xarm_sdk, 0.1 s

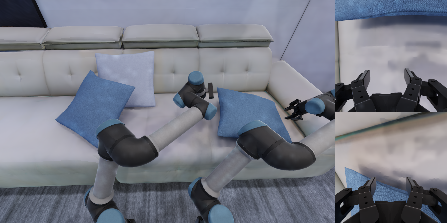R 545 -803 105, 45 21 -87, -88 22 -41, 53. L 616 -247 153, 36 -29 -89, -92 6 -39, 61. Camera -200 0 850, 73 -2 -69, -3 -100 0
right.set_servo_cartesian([545.0, -803.2, 105.0, -154.8, 16.6, -96.5])
right.set_gripper_position(526)
left.set_servo_cartesian([616.0, -247.2, 153.0, -156.1, -14.3, -99.8])
left.set_gripper_position(613)

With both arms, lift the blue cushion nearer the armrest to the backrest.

right.set_servo_cartesian([549.5, -807.6, 101.4, -153.3, 18.7, -95.9])
right.set_gripper_position(458)
left.set_servo_cartesian([625.2, -255.3, 152.9, -155.5, -14.5, -100.8])
left.set_gripper_position(598)
